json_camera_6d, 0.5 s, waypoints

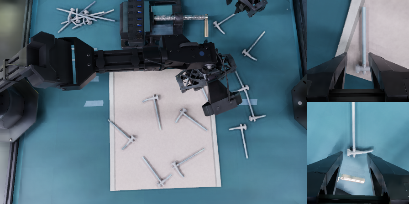R 230 -277 769, 3 21 98, 53 82 -20, 30. L 145 -60 777, 14 19 97, -93 37 6, 25. Camera 784, -3 -22 -97
{"right": {"position": [0.230, -0.277, 0.769], "rotation": [0.845, -0.527, 0.088, 0.534, 0.823, -0.196], "gripper": 0.030}, "left": {"position": [0.145, -0.060, 0.777], "rotation": [0.349, 0.908, -0.232, -0.926, 0.372, 0.062], "gripper": 0.025}}

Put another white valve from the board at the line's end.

{"right": {"position": [0.229, -0.277, 0.769], "rotation": [0.846, -0.526, 0.088, 0.533, 0.823, -0.195], "gripper": 0.030}, "left": {"position": [0.141, -0.055, 0.795], "rotation": [0.358, 0.905, -0.228, -0.927, 0.373, 0.025], "gripper": 0.024}}
